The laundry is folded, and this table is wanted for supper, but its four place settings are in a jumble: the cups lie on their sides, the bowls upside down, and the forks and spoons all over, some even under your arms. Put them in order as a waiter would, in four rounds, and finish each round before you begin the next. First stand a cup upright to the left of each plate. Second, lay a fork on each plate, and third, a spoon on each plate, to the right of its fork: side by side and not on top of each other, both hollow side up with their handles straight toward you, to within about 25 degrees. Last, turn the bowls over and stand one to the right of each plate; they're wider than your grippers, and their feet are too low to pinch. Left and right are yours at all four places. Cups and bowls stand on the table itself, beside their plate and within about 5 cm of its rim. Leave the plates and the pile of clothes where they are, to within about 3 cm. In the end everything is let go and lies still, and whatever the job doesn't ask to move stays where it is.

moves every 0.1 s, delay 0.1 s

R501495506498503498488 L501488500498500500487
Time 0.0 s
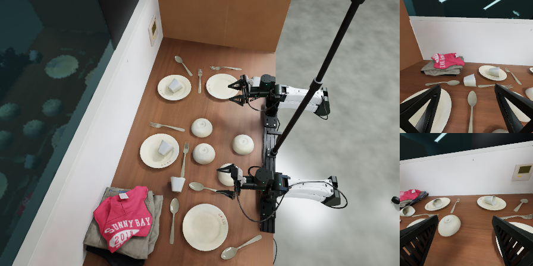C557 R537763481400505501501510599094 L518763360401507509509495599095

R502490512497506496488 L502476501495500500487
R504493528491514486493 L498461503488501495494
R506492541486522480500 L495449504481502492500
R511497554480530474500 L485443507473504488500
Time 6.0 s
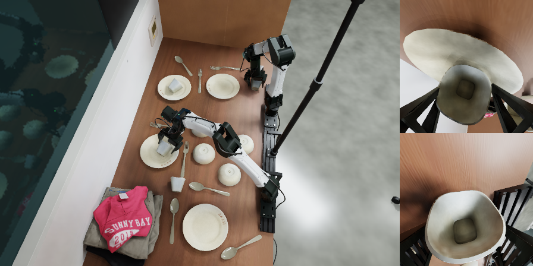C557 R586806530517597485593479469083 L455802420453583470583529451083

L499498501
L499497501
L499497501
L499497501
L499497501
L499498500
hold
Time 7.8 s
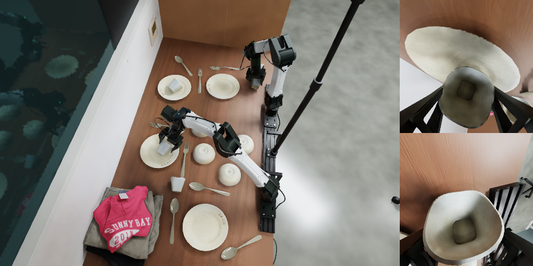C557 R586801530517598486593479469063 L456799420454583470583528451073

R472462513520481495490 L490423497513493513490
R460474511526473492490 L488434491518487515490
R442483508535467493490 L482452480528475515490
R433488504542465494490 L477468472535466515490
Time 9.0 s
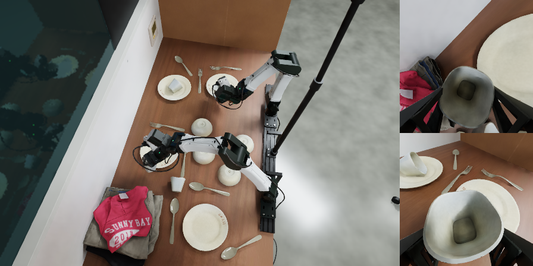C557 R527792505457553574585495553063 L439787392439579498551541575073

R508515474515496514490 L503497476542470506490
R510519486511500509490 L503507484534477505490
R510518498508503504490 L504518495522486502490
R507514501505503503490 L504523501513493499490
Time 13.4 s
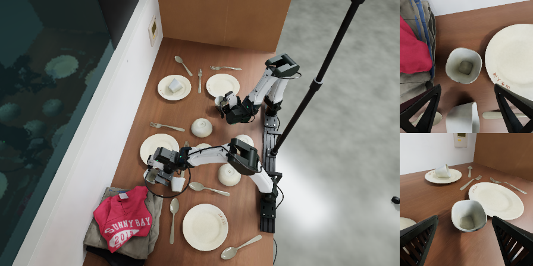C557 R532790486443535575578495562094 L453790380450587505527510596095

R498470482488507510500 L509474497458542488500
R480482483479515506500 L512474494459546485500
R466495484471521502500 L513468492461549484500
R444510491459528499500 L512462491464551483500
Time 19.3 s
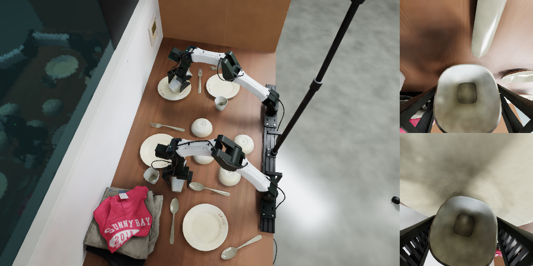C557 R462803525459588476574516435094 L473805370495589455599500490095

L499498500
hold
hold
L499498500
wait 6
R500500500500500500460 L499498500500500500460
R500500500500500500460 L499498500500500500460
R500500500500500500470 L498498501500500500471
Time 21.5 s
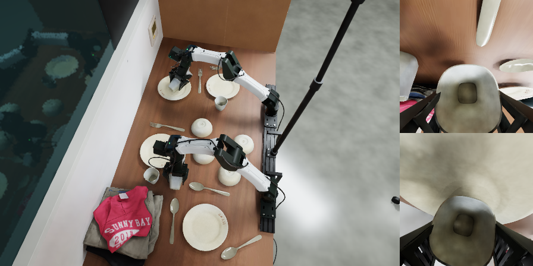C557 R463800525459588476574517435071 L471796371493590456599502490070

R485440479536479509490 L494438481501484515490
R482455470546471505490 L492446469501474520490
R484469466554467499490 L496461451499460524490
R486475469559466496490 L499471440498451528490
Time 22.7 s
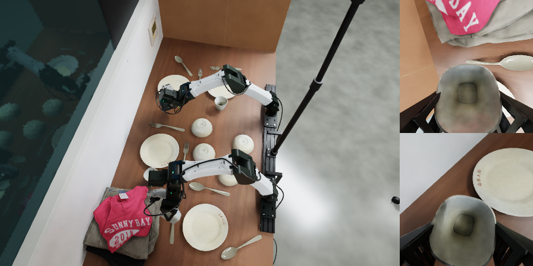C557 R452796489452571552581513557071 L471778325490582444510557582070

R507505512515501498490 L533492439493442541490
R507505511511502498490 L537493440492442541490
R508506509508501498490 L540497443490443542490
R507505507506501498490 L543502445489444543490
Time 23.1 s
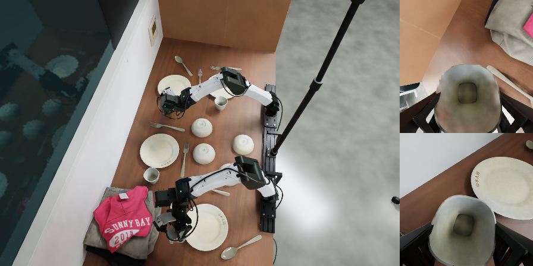C557 R453800490452565559580505560071 L479779305493577436442549565070

R507503506505501498490 L547507449488446542490
R505501506505501499490 L550511452488447541490
R505500506505501499490 L546524463489455533490
R505499506505502499490 L541535472490463525490
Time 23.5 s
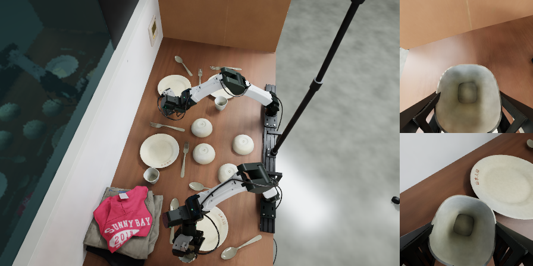C557 R454801490452565559579503561071 L491786289499569428403517518070

R505498506505502499490 L530536484492475514490
R504498506505502499490 L522538492494484506490
R504496506504502500490 L518535499497491500490
R504496505504501500490 L516529502499495496490
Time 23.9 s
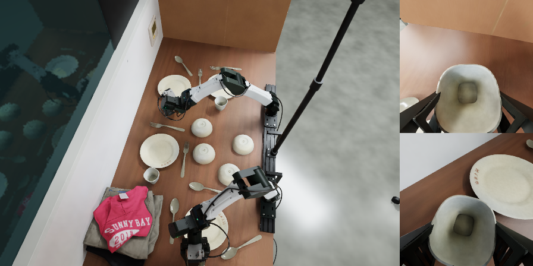C557 R454802490453565560580502560071 L496796283503566425400497494070

R503498504503501500490 L514518500499497496490
R501496502 L512511499498498496490
R500496500 L512508500498498496490
R500496500 L512508500498498496490
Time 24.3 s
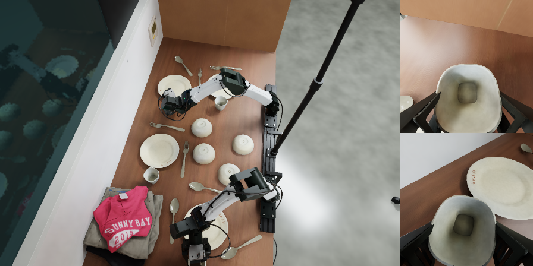C557 R455802491454564562580500560071 L497800283504566425400497492070

R500496500 L511508500498498496490
R499496499 L511507500498498496490
R499497499 L510505499498498496490
R499497499 L507503499498499497490
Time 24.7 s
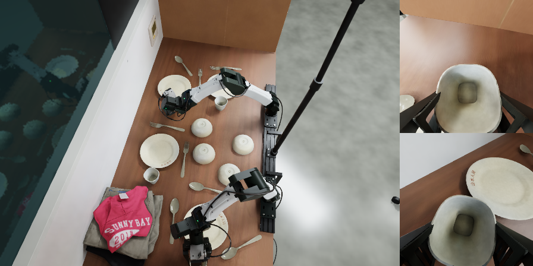C557 R455802492454563563581499559071 L499801284505566425400498491070

R499497499 L504501499
R499497499 L502500499
R499497499
R499497499
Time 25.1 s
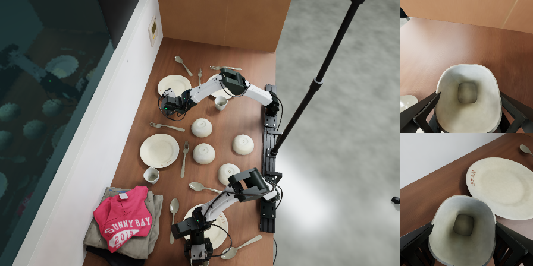C557 R455802492454563563581499559071 L500802284507565424400500490070

R499497499
R499497499
R499497499
R499497499
R499497499
R499497499
R500498499
R500497500
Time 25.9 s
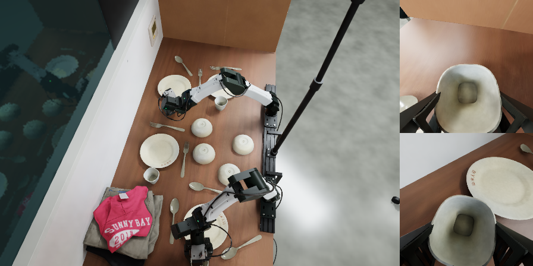C557 R455802492454564562580500560071 L500802283507565424400500490070

R499497500
R499497500
R499497500
R499497501
R499498500
R499497500500500500525 L500500500500500500527
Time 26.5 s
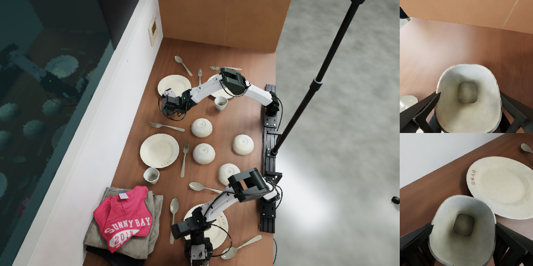C557 R455802491454564562580500560071 L500802283507565424400500490070

R499497501500500500525 L500500500500500500527
R499495500500500501519 L500499500500500500519
R499496500 L499498500
R500484498500500502500 L494483500499500503500
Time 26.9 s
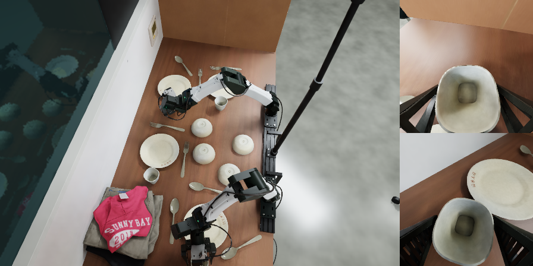C557 R455800491453563562580501560094 L500802283507564424400500490095

R500472495500500503500 L489468501498500507500
R503458490500500504500 L488454507498500507500
R504450485499500504500 L485440511497499509500
R507456493497502502500 L478437519499504508500
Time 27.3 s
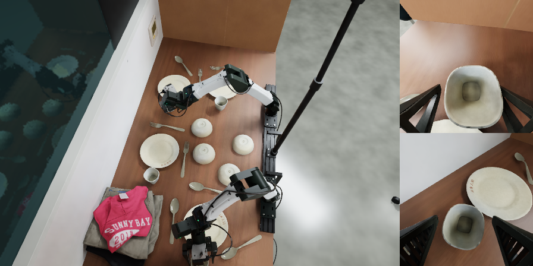C557 R456790491452563561580503560094 L502798285510566425401504490095

R509465505494504500500 L474443527501509505500
R515492533489509494460 L467466536508521495460
R519515553483512489460 L461486544514531488460
R528530574476517487462 L456501553520543480463
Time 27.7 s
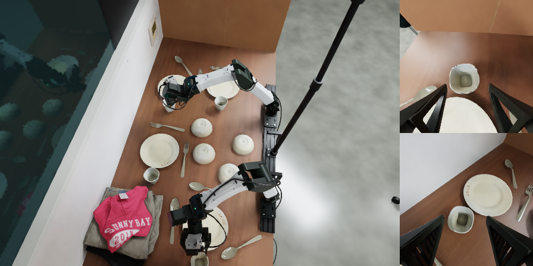C557 R461778493457568560582502557065 L496787293505568427400509502065

R534537580471519486481 L454509560522552476481
R542539572467521487491 L455513566523558475491
R546539563464522489500 L458515572522562474500
R552539551461523491500 L462511576521564476500
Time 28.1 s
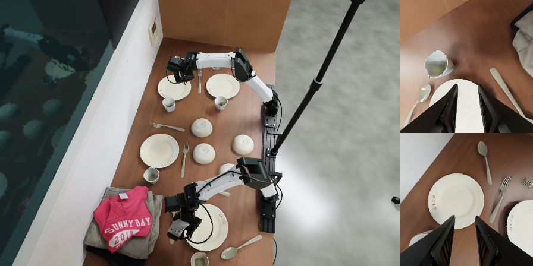C557 R476779523481586548594502534037 L485789310492582443419527551037

R555537544460525494500 L464508579521566479500
R547541528464522496500 L470504582520567483500
R538546516468519496500 L473502584520568485500
R522550501475512496500 L479499587520570488500
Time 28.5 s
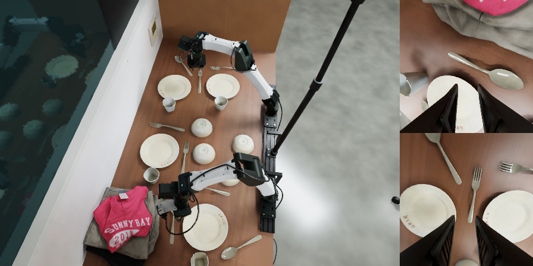C557 R496782542495598520600504506037 L476793332485594468474527593037

R510552490481506496500 L482497589520570491500
R505545486486503495500 L489493591521571495500
R503538489490502495500 L492490592522571497500
R503532492492502495500 L498486593522571500500
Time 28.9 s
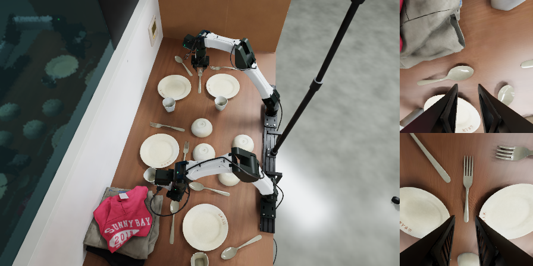C557 R500787542495600508600505499037 L473794355485599495542511590037

R504532493493501495500 L501484593523571503500
R504532493493501495500 L507482592525569506500
R504531493493501495500 L511480590527568508500
R503526494494501495500 L515488578525558508500
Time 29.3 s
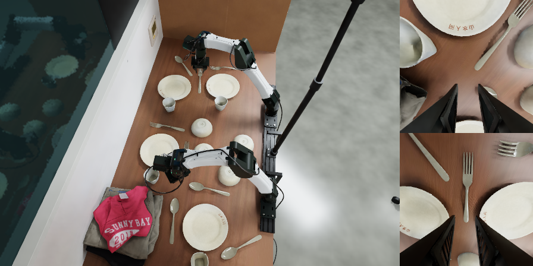C557 R500790541496600506600504498037 L474792380493597521590497543037

R502519496496501496500 L516497568524550507500
R501509498 L514505548519534505500
L511510534515522503500
R500498500 L508505522511513501500
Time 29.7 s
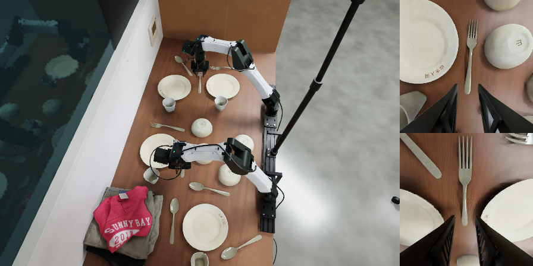C557 R500796540500600501600500497037 L478794396502592538600499498037

R500498500 L509503517508508498500
R500498501 L508500516507505498500
R499498501 L507498515506503498500
R499498501 L507498515506503498500
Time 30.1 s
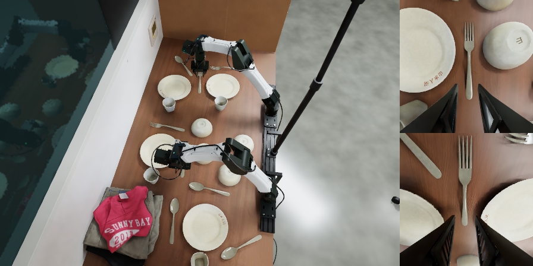C557 R500796540500600501600500497037 L478795397503591541600501491037

R499498501 L506497515506502498500
R499498501 L505498512505502498500
R499498501 L504499507504501498500
R499498501 L502500503
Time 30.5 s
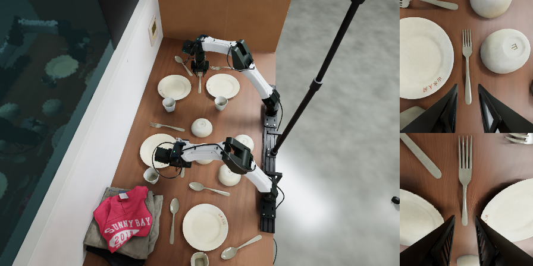C557 R500796540500600501600500497037 L479795400505590544599500489037

R499498501
hold
hold
hold
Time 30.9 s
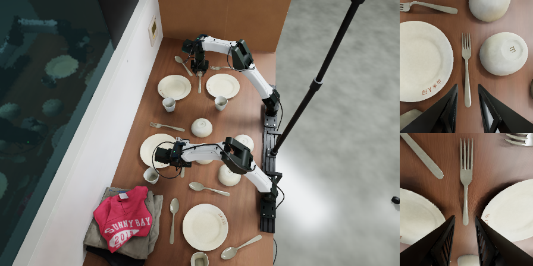C557 R500795540499600502600501497037 L480795401506589546599499489037

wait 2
R501506500 L500505501
R501511500 L500510502
R502524499 L500521505
R503535499 L501529509
R506537498 L503531510
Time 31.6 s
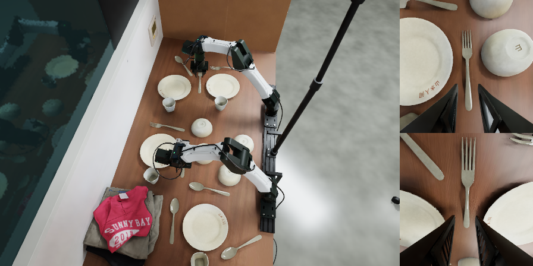C557 R499798541498600503600502497037 L479799402505589546599500489037

R506535497498500497500 L504528508
R506525496498500497500 L502517505
R505517497 L500509503
R504510498 L499502502
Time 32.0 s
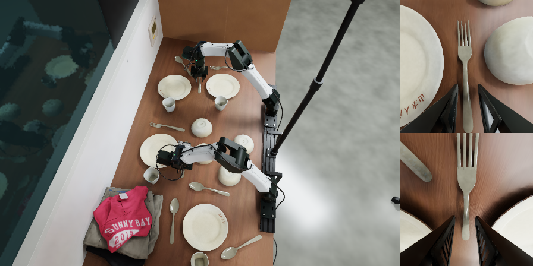C557 R500807540500600502600500497037 L481808404507589546599499487037

R503508498 L499501502
R503508498
R503508497
R503508498
R504508498
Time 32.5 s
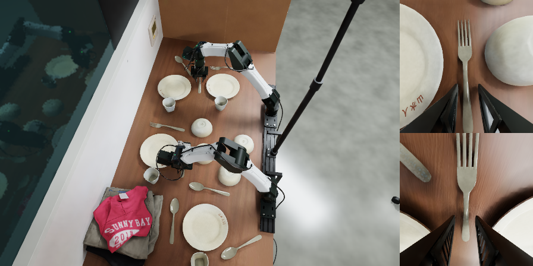C557 R500807540500600502600500497037 L481808404506589546599499488037

R503506498
R502503498
hold
hold
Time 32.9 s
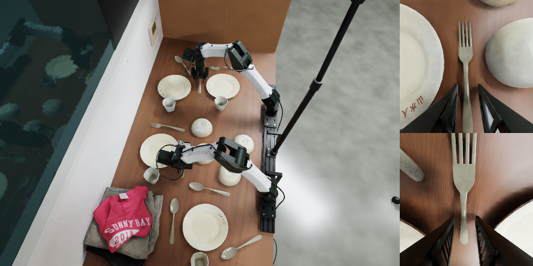C557 R501809540501600501600499497037 L481808405506589546599499489037

hold
hold
R500499500501500501463 L499499499500500500463
R500499500501500501463 L500499500500501500463
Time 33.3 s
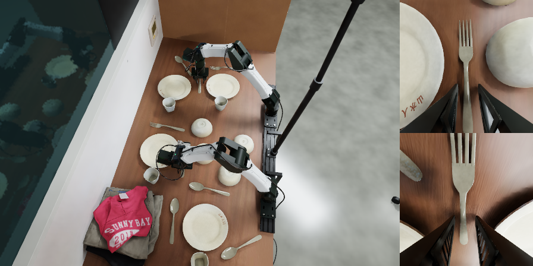C557 R501809540501600501600499497025 L480808405506589546599499489025

R500497500500500500488 L499499500500501500488
R500497500500500500491 L499499500500500500492
R500496500500500500491 L498498500500500501492
R499496501501500501491 L498498500500500501492
R495482504502500503491 L493481502501500504492
R492468506503500505491 L487464503502500507492
R492451506504498506491 L486451503502500508492
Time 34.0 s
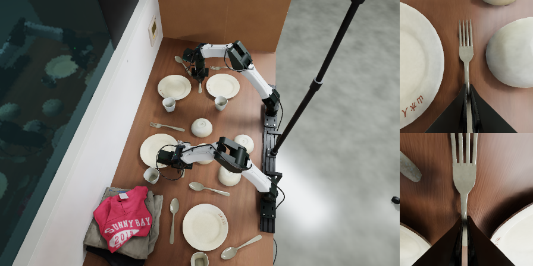C557 R501809540501600501600499497010 L480808405506589545599499489010

R492436506505495508491 L486439504503500509492
R506436501505484506491 L486433504501495508492
R518441497504472504491 L484431505500490508492
R537454490503456501491 L478452506495476503492
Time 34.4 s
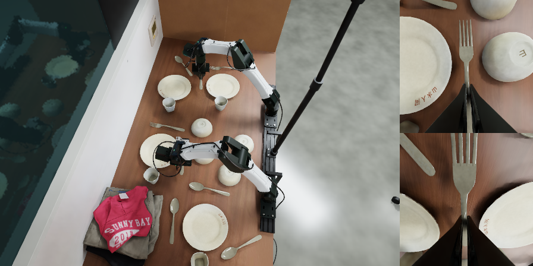C557 R502798539500600501600500504010 L479797405506590544600498491010

R552469486503444499491 L475474505491464498492
R561480482502435498491 L469488504490449496492
R562484480502430499491 L464495504490439496492
R561491477502429499491 L460498504493431499492
